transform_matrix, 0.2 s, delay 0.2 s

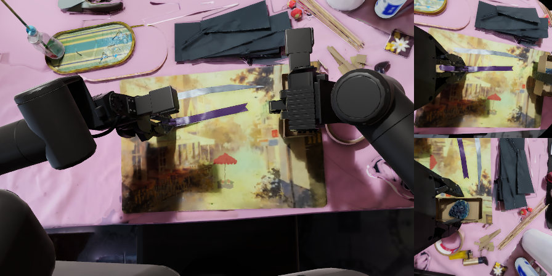R 309 -263 33, 15 1 -99, 4 -100 0, 68. L 277 38 26, 5 -25 -97, -98 -19 0, 17. Camera 151 -204 847, 11 17 -98, 1 -99 -17
right matrix: 0.988 0.042 0.148 0.309 0.041 -0.999 0.010 -0.263 0.149 -0.004 -0.989 0.033; gripper: 0.068
left matrix: 0.185 -0.982 0.046 0.277 -0.950 -0.191 -0.247 0.038 0.251 0.002 -0.968 0.026; gripper: 0.017

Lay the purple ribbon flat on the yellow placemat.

right gripper: 0.057
left matrix: -0.001 -1.000 0.000 0.274 -0.967 0.001 -0.254 0.012 0.254 0.000 -0.967 0.025; gripper: 0.004
